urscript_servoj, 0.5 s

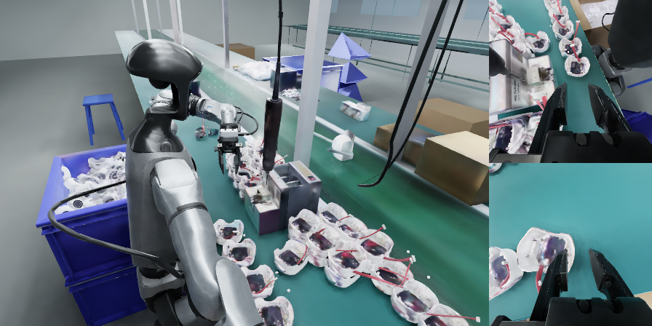R joints -10 -72 37 83 81 8 64, 135 -512 35, 60 -7 -80, -25 -96 -10, 31. L joints -79 95 -70 -28 -54 11 -65, 180 88 160, -22 -68 -70, -95 30 1, 31. Camera -50 -572 583, 34 80 -50, 92 -39 0
servoj([-0.1816, -1.2560, 0.6517, 1.4508, 1.4154, 0.1444, 1.1255]) # right
rq_move(155) # right
servoj([-1.3842, 1.6510, -1.2295, -0.4901, -0.9420, 0.1973, -1.1415]) # left
rq_move(157) # left

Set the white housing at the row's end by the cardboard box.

servoj([-0.0995, -1.3165, 0.5074, 1.3586, 1.3514, 0.1924, 1.1272]) # right
rq_move(152) # right
rq_move(153) # left
